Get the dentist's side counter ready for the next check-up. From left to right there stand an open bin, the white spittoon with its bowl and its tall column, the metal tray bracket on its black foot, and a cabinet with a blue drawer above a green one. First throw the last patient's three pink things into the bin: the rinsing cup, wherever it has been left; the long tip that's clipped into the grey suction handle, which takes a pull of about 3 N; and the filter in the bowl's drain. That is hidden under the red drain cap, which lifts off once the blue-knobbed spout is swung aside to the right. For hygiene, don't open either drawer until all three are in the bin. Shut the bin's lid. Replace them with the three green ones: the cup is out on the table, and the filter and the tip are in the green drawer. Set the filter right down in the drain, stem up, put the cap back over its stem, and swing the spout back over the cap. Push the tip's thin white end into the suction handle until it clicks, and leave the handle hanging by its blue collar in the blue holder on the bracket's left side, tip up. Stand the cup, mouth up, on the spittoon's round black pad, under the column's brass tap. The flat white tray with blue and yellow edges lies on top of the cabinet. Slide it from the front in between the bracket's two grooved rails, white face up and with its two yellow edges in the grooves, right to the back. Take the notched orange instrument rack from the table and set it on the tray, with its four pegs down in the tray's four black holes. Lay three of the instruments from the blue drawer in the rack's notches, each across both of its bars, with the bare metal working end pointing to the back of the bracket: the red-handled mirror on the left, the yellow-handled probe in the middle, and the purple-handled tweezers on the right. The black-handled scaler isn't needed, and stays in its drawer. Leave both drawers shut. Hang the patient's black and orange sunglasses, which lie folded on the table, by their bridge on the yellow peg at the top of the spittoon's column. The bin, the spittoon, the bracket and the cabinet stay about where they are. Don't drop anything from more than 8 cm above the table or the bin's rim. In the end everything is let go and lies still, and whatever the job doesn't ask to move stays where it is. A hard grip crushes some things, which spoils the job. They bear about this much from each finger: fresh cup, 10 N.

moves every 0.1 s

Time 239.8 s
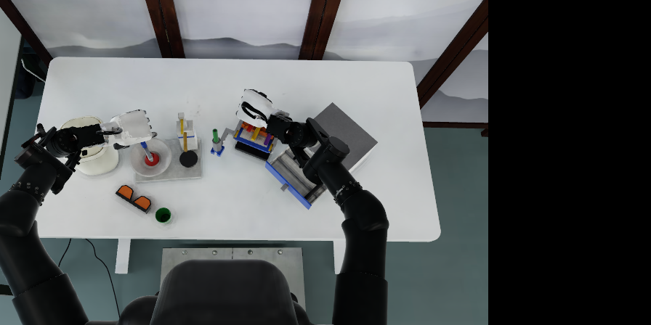C569 R511753381503599510410498544011e561692295 L431754362501600500592499540063e402671287

R481502503500495498493e477503503
R485501501500496498493e483502502
R490501500e489502501
R494501500e495501500
R498501500
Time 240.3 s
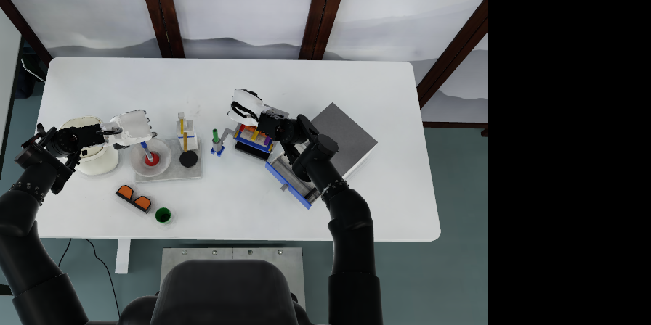C569 R507754381504599510409500541011e555693295 L431754362501600500592499540063e402671287

hold
hold
hold
R499505499
R499509499
R499513499501500499493
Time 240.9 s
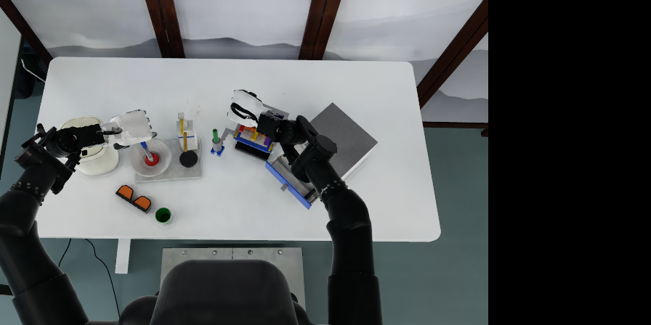C569 R506755382505599511409500541011e554693295 L431754362501600500592499540063e402671287

R500510499
R500508498e495497501
R501507500e494496501
R499502503
R498504501
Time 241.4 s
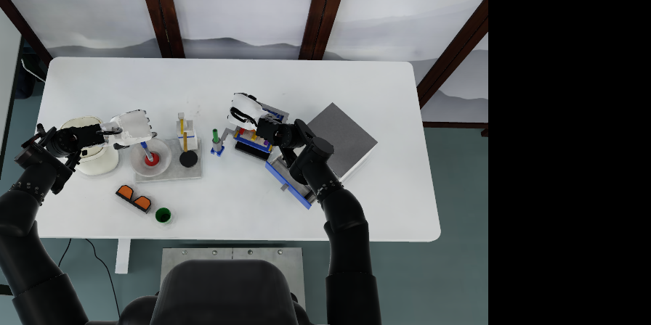C569 R506759381505599511409500541011e552694296 L431754362501600500592499540063e402671287

R499505499
R500505499
R501503500500500500519
R501502499500500500519
R501502499499500500511
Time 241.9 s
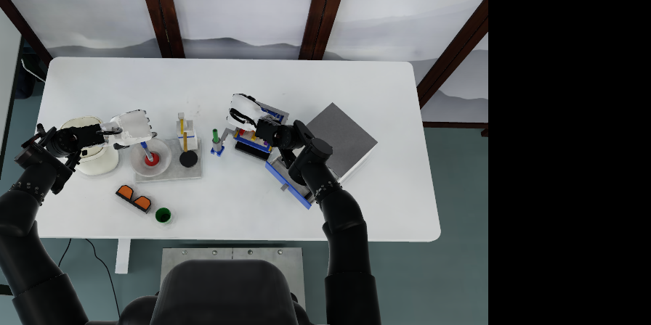C569 R506760381505599511408500540020e551694295 L431754362501600500592499540063e402671287

R502502499
hold
hold
hold
R500494500
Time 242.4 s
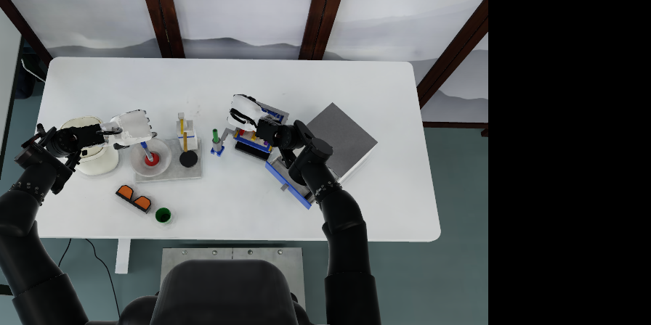C569 R506760381505599510409500540020e552694295 L431754362501600500592499540063e402671287

R500488500
R500489502
R501488502
R501486501
R501488502
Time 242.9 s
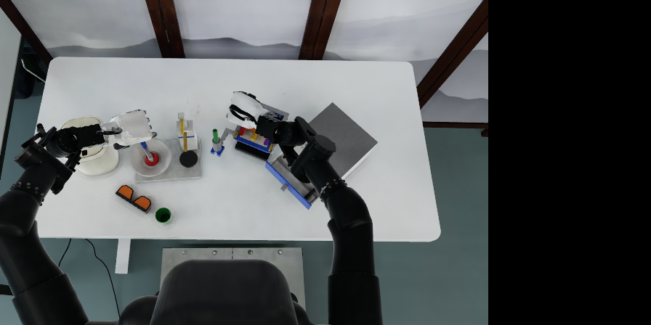C569 R506755381505599510409500540020e554691296 L431754362501600500592499540063e402671287

R501494502
R500498500
hold
hold
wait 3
R499500500e500499500
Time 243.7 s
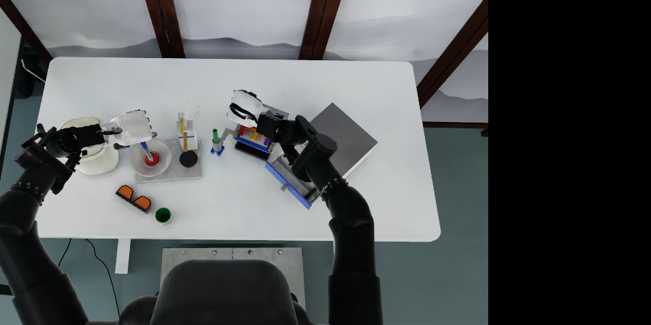C569 R506754381505599510409500541020e554690296 L431754362501600500592499540064e402671287

R498500497500500499500e502498500
R497500492499501498500e505495500
R496499488497501497500e507492500
R497499485497501496500e508490500
R497498480497502495500e510488500
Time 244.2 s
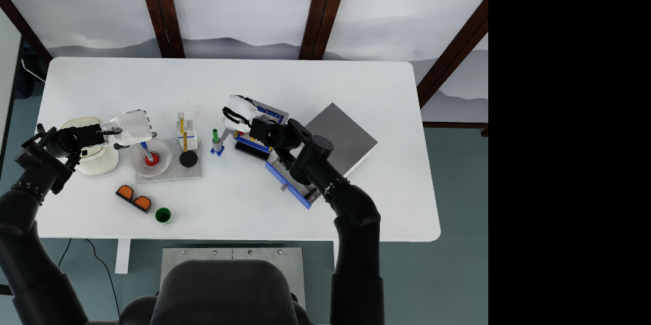C569 R504754375510599506410506543020e557687296 L431754362501600500592499540064e402671287

R500499475497502494500e512486499
R503498472497502492500e513485499
R508498469498501490500e513485498
R510497466498501490500e514484497
R514496465499501489500e514484496
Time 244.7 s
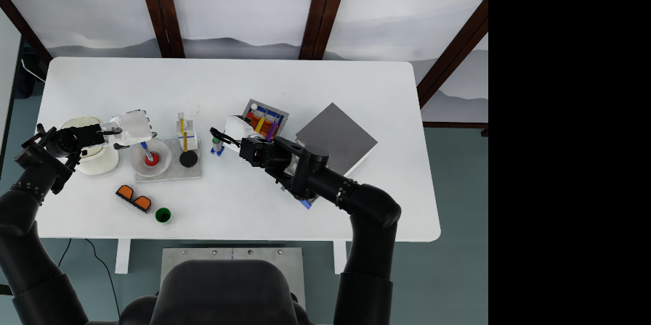C569 R507754359526596501414523545020e563680295 L431754362501600500592499540064e402671287

R517494465500500488500e513485496
R520494465500499487500e513486495
R522493468501499488500e512487495
R521492472502499489500e511488495
R520492475502498490500e509489496
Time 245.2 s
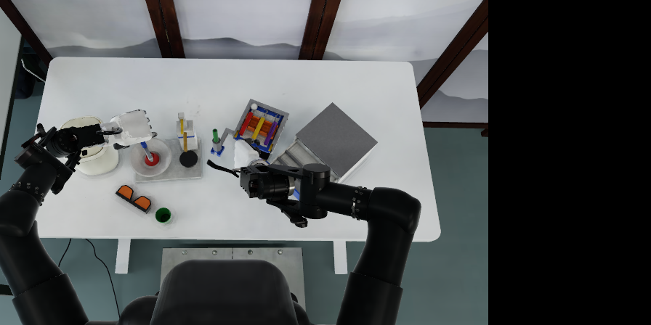C569 R517750343546589503420540544020e569673293 L431754362501600500592499540064e402671287

R516493479501498491500e507491496
R513494485501499494500e505494497
R507496492501499497500e503496498
R504499497e501498499
R502500499
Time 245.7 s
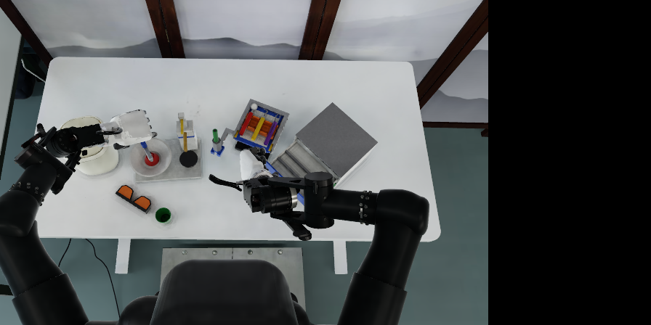C569 R521748337553585505422545544020e571671292 L431754362501600500592499540064e402671287

hold
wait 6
R500507500
R501512501
R500517500
R499511500e493499502
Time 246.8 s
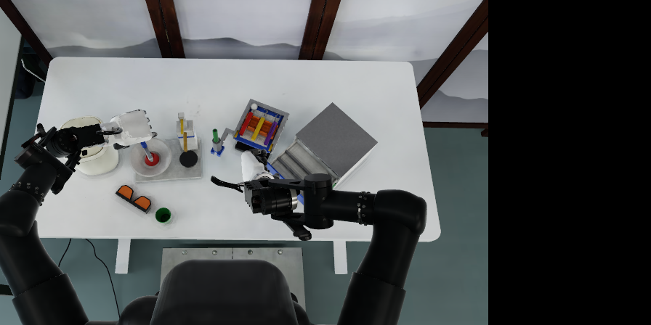C569 R522753337553584505423546544020e571673292 L431754362501600500592499540064e402671287

R499511499e492497502
R497509503
R498514501
R499511500
R499511499
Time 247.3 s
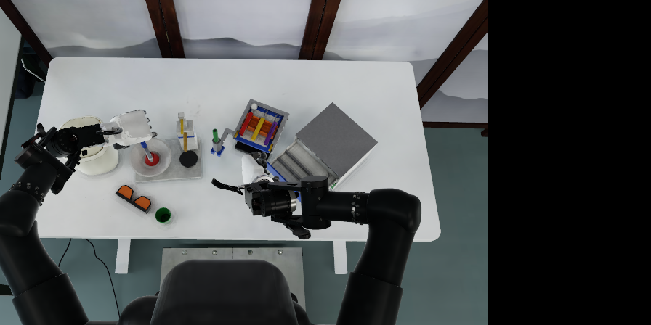C569 R522757338553585505423546544020e569674293 L431754362501600500592499540064e402671287

R499513500
R500517500e492505503
R499511500e492501502
R497508501
R498511502
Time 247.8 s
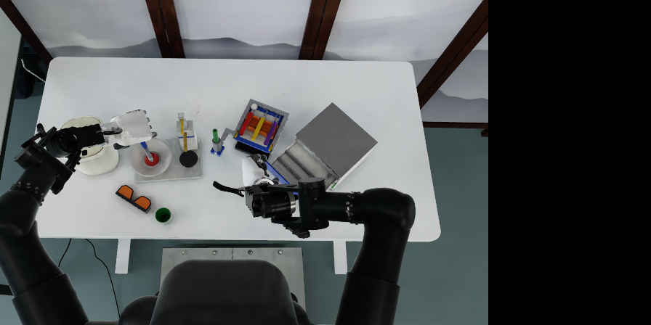C569 R523763338553585505423546544020e567676294 L431754362501600500592499540064e402671287

R500516500
R499511499
R503505503
R507502508
R511500510
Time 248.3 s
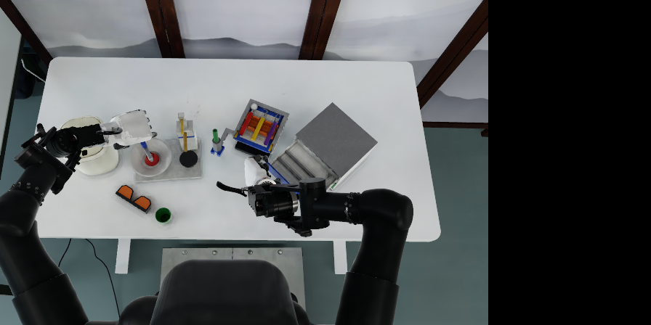C569 R525767340553585505422546543020e567678294 L431754362501600500592499540064e402671287

R510499511
R511499512
R512499512
R512499512
R511499511
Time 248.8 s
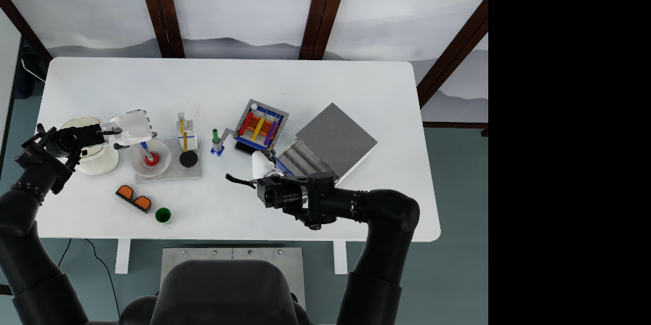C569 R530767345553585505422546543020e569677293 L431754362501600500592499540064e402671287

R511499511
R512499512
R512499512
R511499511
R511499511
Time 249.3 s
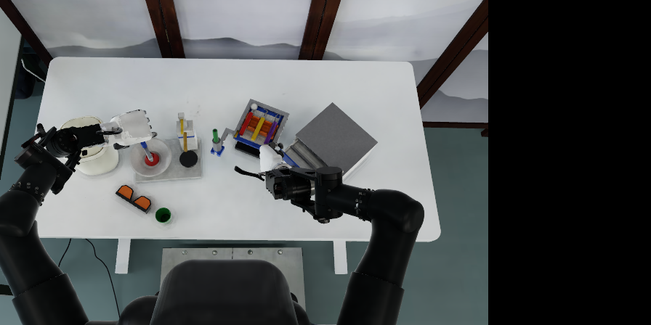C569 R535767349553585505422546543021e571676293 L431754362501600500592499540064e402671287

R512499512
R512499512e498495500
R512499511e497494501
R509497512
R508498512
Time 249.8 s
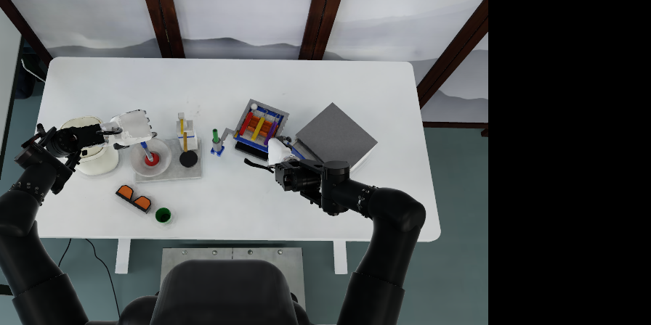C569 R541767354553585505422546543021e571674292 L431754362501600500592499540064e402671287

R510499512
R510499510
R507500506
R506500505
R507501506
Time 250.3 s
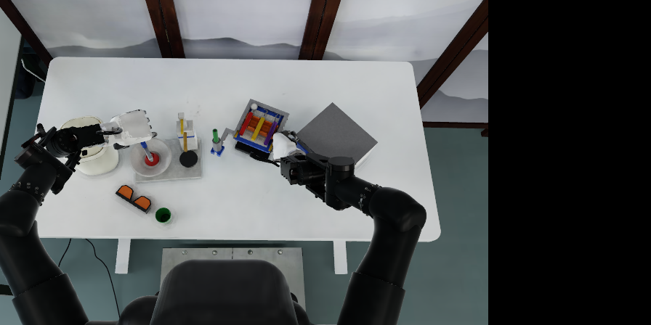C569 R544767358553585505422546543021e571674292 L431754362501600500592499540064e402671287

R508501507e496498501
R507501506e495497501
R502498505
R502497505
R502498504
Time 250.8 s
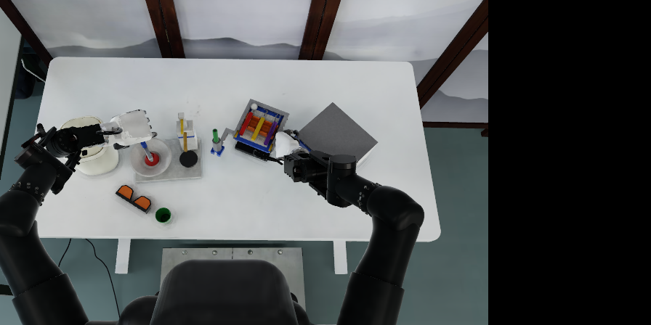C569 R546767359552585504422546543021e570674293 L431754362501600500592499540064e402671287

R501497502
R499496501
R497495499
R496497498
R495498497
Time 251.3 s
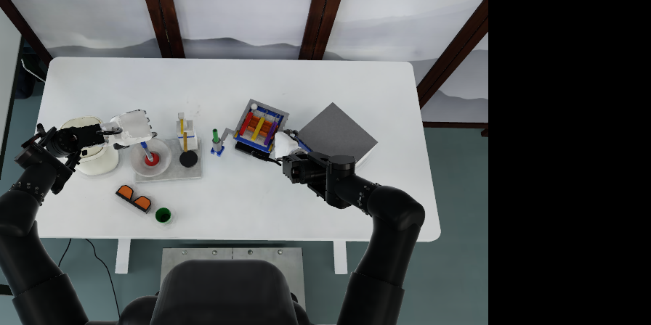C569 R545766358553585505423546544021e570673293 L431754362501600500592499540064e402671287

R496498498
R496498498
R497498498
R496498498
R497498499
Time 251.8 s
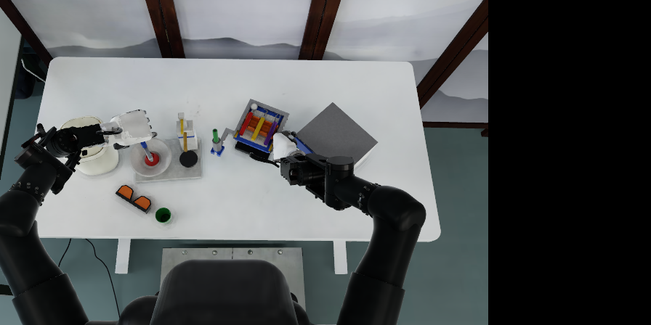C569 R544766357553585505423546544021e570672292 L431754362501600500592499540064e402671287

R497499499
R498495499
R498490500
R499492501
R499497501
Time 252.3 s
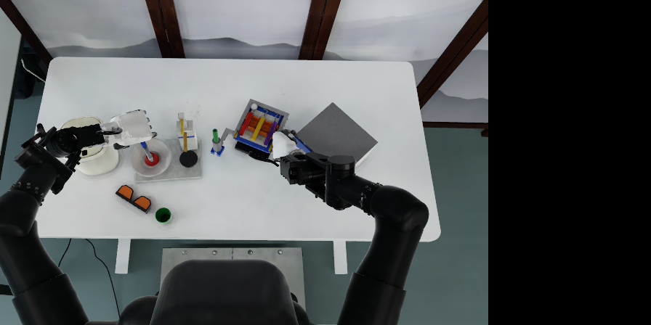C569 R543763357553585505423546544021e570670292 L431754362501600500592499540064e402671287

hold
hold
L501501500500499499500e499500500
L505501498499498496500e498502499
L510502496498496492500e495505498
L515502495498494487500e492507497
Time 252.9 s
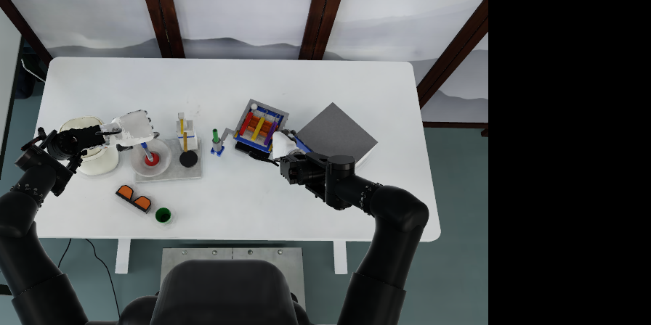C569 R543763357553585505423546544021e570670292 L434754362510600499590492544064e400673287

L519502495497491483500e490510496
L520500495495489480500e488512495
L520496495494487477500e486513493
L518493496494484475500e484514491
L515490498494482473500e483515489
